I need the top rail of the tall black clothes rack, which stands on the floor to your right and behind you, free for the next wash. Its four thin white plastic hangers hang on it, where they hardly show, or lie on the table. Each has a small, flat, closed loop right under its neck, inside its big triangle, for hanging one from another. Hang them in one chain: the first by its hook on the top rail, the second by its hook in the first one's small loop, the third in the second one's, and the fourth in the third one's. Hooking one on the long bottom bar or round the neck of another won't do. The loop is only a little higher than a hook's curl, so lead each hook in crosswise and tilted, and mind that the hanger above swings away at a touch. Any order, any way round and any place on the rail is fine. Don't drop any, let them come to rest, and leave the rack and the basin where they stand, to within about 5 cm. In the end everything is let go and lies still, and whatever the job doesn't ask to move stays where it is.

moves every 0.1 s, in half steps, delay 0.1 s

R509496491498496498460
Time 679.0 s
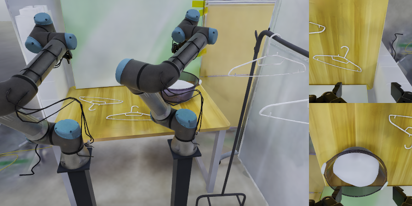C531 R548613582492587549401499486088 L365614552491587548402500483088

R518490481498492496460
R531482466497484492460
R542472453495478490490
R554462434493470485469
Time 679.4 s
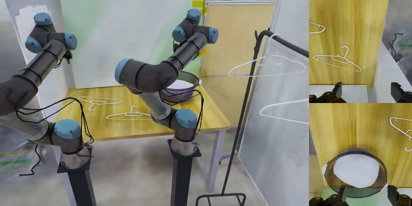C531 R550612579492588547402501482058 L365614552491587548402500483088

R563456421493466483484
R570450410494462481494
R574448404494460479494
R577448400492458479500
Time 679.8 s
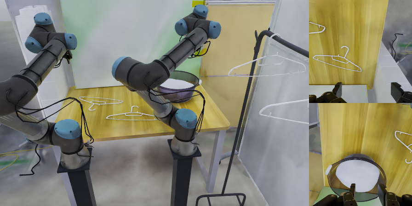C531 R559607569492590543405507468042 L365614552491587548402500483088

R577448398492458479500
R575448396492458479500
R573448396494458479500
R571448394494458479500
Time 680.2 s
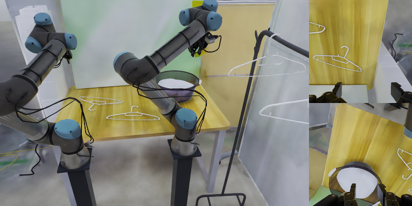C531 R568601557493592539413514452042 L365614552491587548402500483088

R571448394494458479500
R571450394494458479500
R569450391494458479500
R568450389496458478500
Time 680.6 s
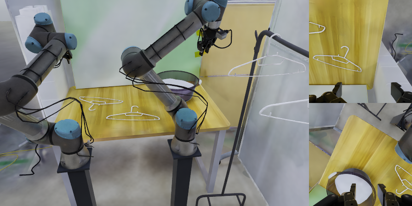C531 R576595546494593536423518439042 L365614552491587548402500483088

R568450389496456478500
R566450387496456478500
R564450385496456478500
R562452383496458478500
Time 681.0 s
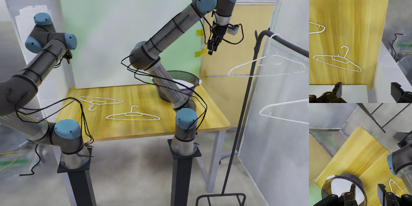C531 R584589533497594533437524426042 L365614552491587548402500483088

R560452381496458478500
R556452378496458476500
R553452376496458476500
R549452374496458474500
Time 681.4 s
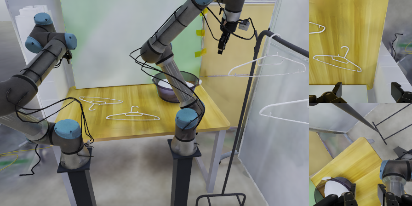C531 R592584519500595531454528416042 L365614552491587548402500483088

R545452373496458472500
R539456375497458470500
R533458374497458468500
R528464378497460466500
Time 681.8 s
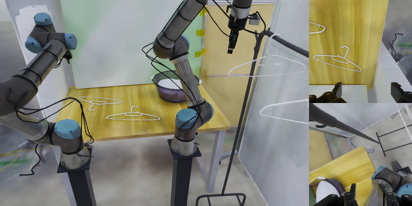C531 R598578502506595531475531408042 L365614552491587548402500483088

R524468380497460466500
R520480385497462464500
R517488391495464461500
R516502403495466461500
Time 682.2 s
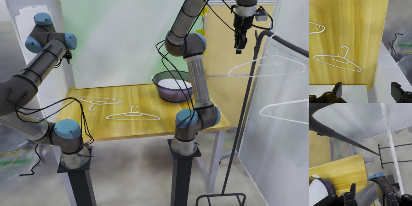C531 R601574488515594531495532406042 L365614552491587548402500483088

R515514415495470461500
R516530433497474466500
R514542451499478470500
R511536469498484478500
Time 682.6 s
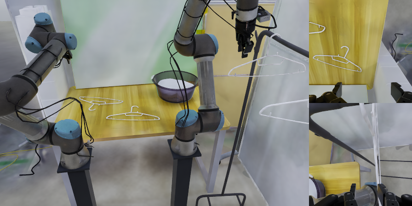C531 R603576478525591533512531406042 L365614552491587548402500483088

R508526481499490486500
R505514488499494492500
R503508494
R502504496
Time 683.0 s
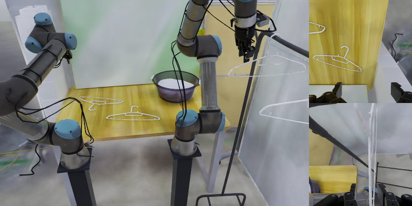C531 R603580476529590534517530406042 L365614552491587548402500483088

hold
hold
hold
hold
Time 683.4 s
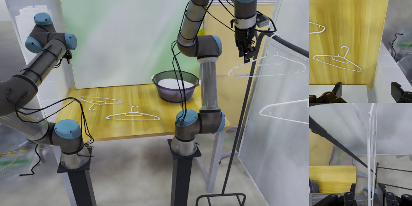C531 R604580475529590533518529406042 L365614552491587548402500483088

hold
R496516500
R494534499500498502500
R492546499
R492552501
R496550506500498502460
R499548508500498500460
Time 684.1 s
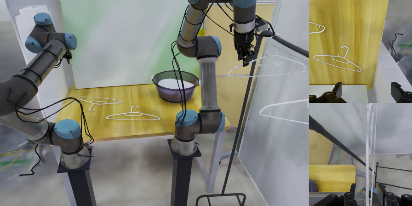C531 R603585475529590533518529406042 L365614552491587548402500483088

R501536508500498500460
R501524506
R502514504500500500473
R500506502500500500488
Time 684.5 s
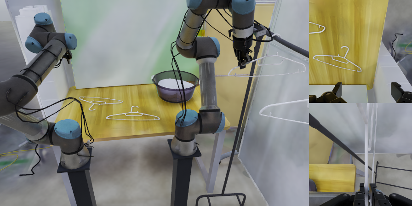C531 R603589476529590534519529406006 L365614552491587548402500483088

R500504502500500500494
R500502502500500500494
R500500502500500500494
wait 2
R500482500
R500466500
R492448497500498500494
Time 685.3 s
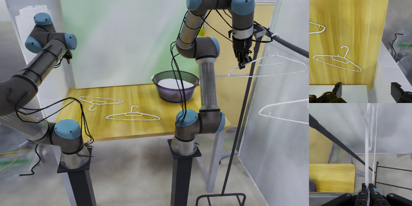C531 R603589477529590533519529406006 L365614552491587548402500483088

R487436493500496500495
R471442487500492500494
R459452482500490500495
R448468479500490500494
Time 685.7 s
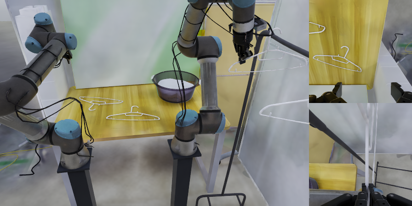C531 R601582476528590534521529407006 L365614552491587548402500483088

R440480479500488500494
R432490478500488500495
R428496478500488500494
R419510459502490502495
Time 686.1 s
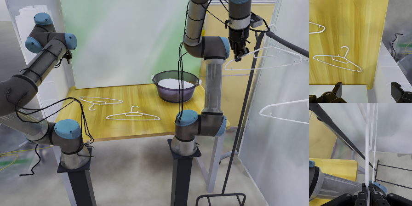C531 R594580473526590535525529408006 L365614552491587548402500483088

R413522440504494502495
R417554411504506504495
R423584385503518506495
R463618370497536506495
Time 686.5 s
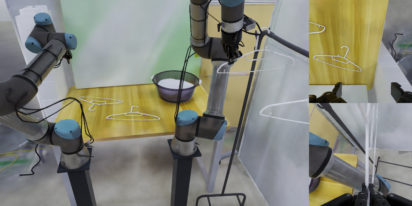C531 R584584465525590536526530408006 L365614552491587548402500483088

R499642365494552505495
R547652374488566503494
R584656385482576498495
R609648399480580494494
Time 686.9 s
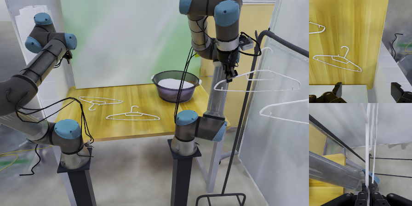C531 R583598451529591529508528404006 L365614552491587548402500483088

R622638410479580492494
R623626422477576488494
R620616430477574486494
R614608437477570484494
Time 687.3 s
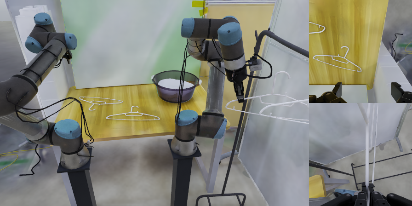C531 R597615439537592509476519405006 L365614552491587548402500483088

R607602443477568482494
R601596446478564480494
R595592448480562480494
R586588451480562478494
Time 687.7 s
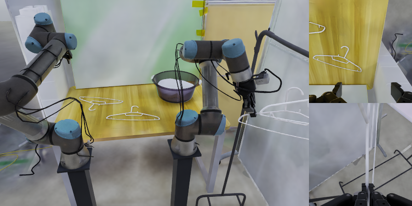C531 R611630431543589486448512416006 L365614552491587548402500483088

R580584455480560476494
R572580458478560474494
R566576459478558472494
R560566459478558470494
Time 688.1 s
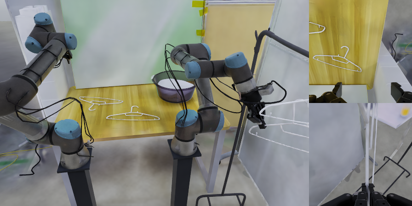C531 R620640425545583468429511430006 L365614552491587548402500483088

R556560459478556470494
R548540456478552470494
R542522455478548470494
R534496455480542472494
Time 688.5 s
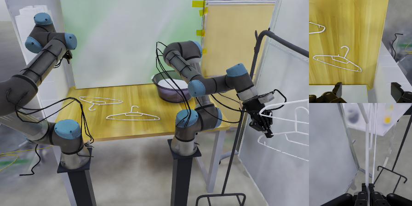C531 R626646419545574450417514447006 L365614552491587548402500483088

R528476452482536474494
R519474463488524481494
R512480475491516487494
R507488487497508494494
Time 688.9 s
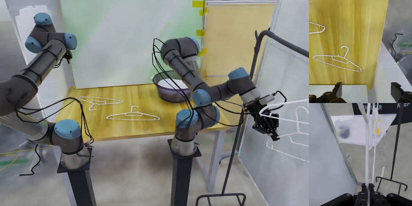C531 R629644414544566439412519457006 L365614552491587548402500483088

R503494492
R502498496
hold
hold
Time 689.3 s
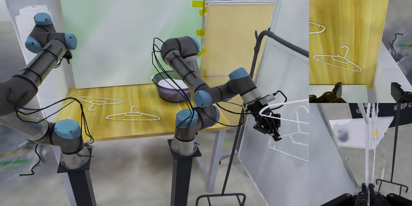C531 R630644414544565438411520459006 L365614552491587548402500483088

hold
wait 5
R499494492498500498494
R498488482
R497476470
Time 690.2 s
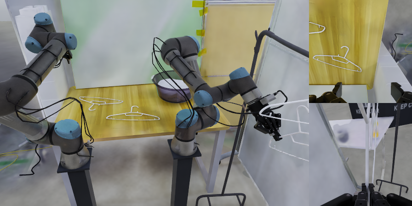C531 R630643413544565438411520459006 L365614552491587548402500483088

R497466462
R499460460
R501458462502500500494
R503458464
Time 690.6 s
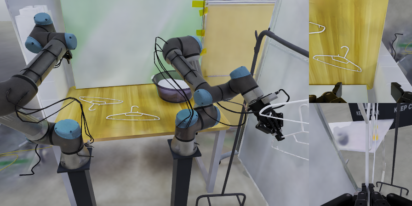C531 R630639409544564438411521458006 L365614552491587548402500483088

R505460466498500500494
R505464468
R505468470494500499494
R504470474
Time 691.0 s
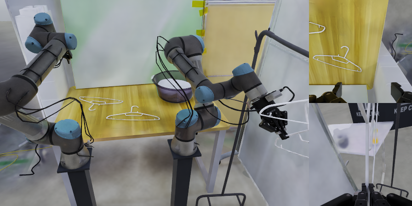C531 R630634405544564437412521458006 L365614552491587548402500483088

R504472476
R504474480
R501474484502500500494
R501476492508500501494
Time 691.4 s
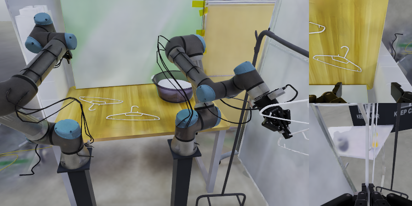C531 R631631402545563436412520458006 L365614552491587548402500483088

R500476498516500503494
R497476510524500504494
R494474520530500507494
R493472530538502507494
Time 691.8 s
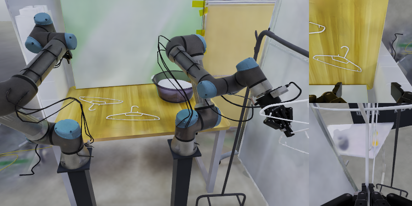C531 R631628403544568441411522459006 L365614552491587548402500483088

R491470537542502508494
R490468541545502508494
R490466545549500510494
R490466543551500510494
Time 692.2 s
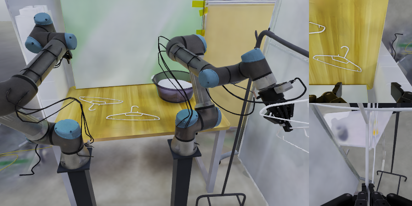C531 R630625406541577452411525463006 L365614552491587548402500483088

R490468543551500510494
R491474537547500510494
R491480533542500508494
R494488526532500507494
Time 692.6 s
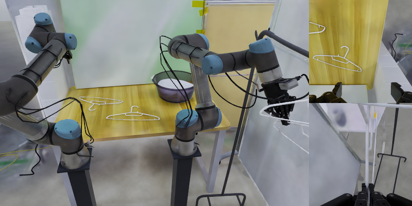C531 R629621412537588471409528469006 L365614552491587548402500483088

R494496518524500504494
R497500512516500503494
R497504506510502501494
R500502504
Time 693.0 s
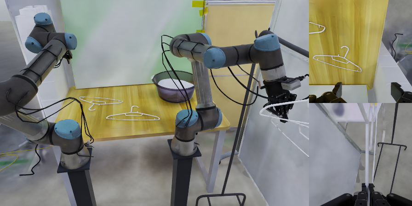C531 R628620414536591479409529471006 L365614552491587548402500483088

R500502502
hold
hold
hold
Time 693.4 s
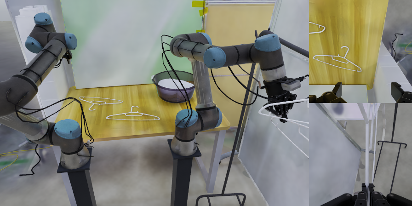C531 R628621414536591480409530472006 L365614552491587548402500483088

hold
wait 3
R498496500500498500536
R496494502500498500536
R496488502500498500536
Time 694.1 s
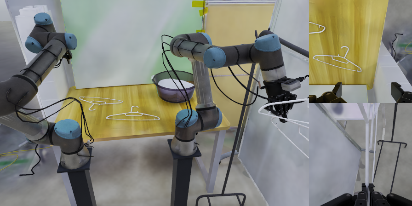C531 R628621414536591480409530473006 L365614552491587548402500483088

R494484503498500500536
R496486504498500500524
R496488502498500500509
R498492502
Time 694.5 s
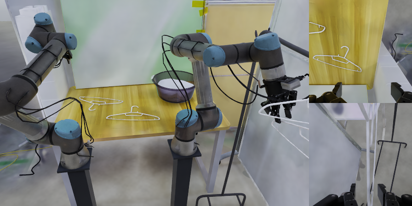C531 R628619415536591480409530472042 L365614552491587548402500483088

R498496500
hold
R492478503500500500528
R485460509500500500528
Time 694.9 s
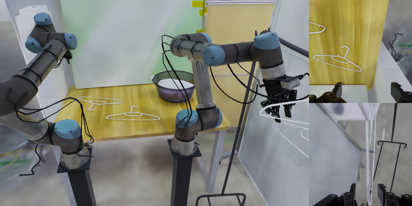C531 R627619415536591480409530472042 L365614552491587548402500483088

R473430516500500500528
R464406521500500500528
R456426550502510502514
R451452578502522504500
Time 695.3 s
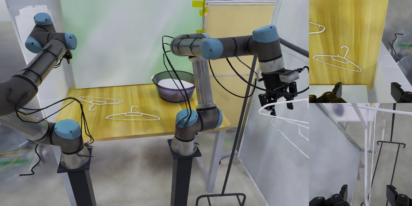C531 R624610417536591480409530473070 L365614552491587548402500483088

R446494620503538506500
R439528653505552508500
R433556677507560511500
R426572688507566511500
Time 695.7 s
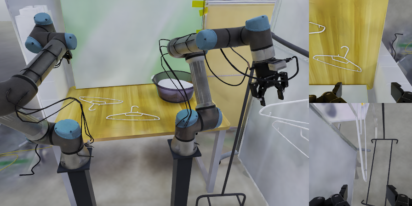C531 R618610431529593476405527489070 L365614552491587548402500483088

R422580688507566509500
R418582684507566507500
R417580674508562505500
R416578663508560505500
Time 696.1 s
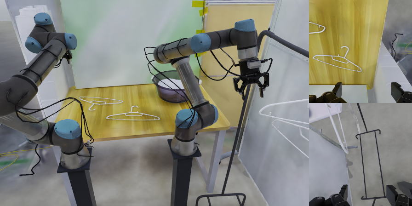C531 R609619454519594473404524516070 L365614552491587548402500483088

R417576654508556505500
R415574645508554503500
R416572637506550503500
R415570629506548501500
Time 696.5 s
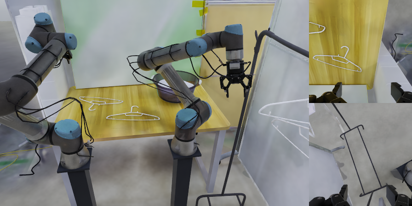C531 R600627471512596473409522536070 L365614552491587548402500483088

R415568623506546501500
R414566617506544499500
R414566611506544499500
R413566607506542499500
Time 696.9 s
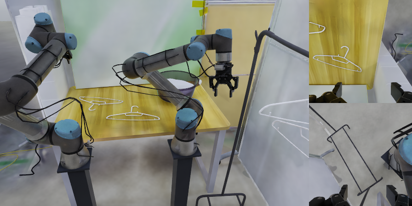C531 R590635486507596474418520554070 L365614552491587548402500483088

R411564603506542499500
R411564601506542499500
R409564599508542499500
R408564597508540499500
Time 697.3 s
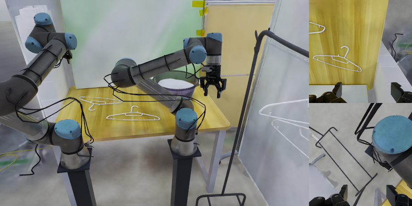C531 R579643500503597476431519570070 L365614552491587548402500483088

R406564594508540499500
R404564594508540499500
R402562592506540497500
R402562592506542497500
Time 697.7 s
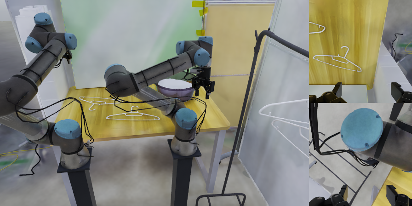C531 R569649511500598479442517580070 L365614552491587548402500483088

R398562592506542497500
R396564592508542497500
R392564593508542497500
R388564593508544497500
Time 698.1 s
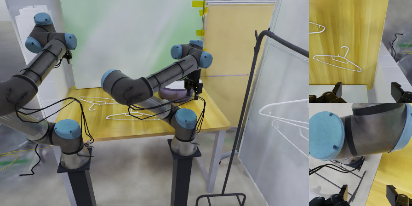C531 R556658523499599483459515590070 L365614552491587548402500483088

R384566594508544497500
R380568594508546497500
R373570596508546497500
R369570597508548497500
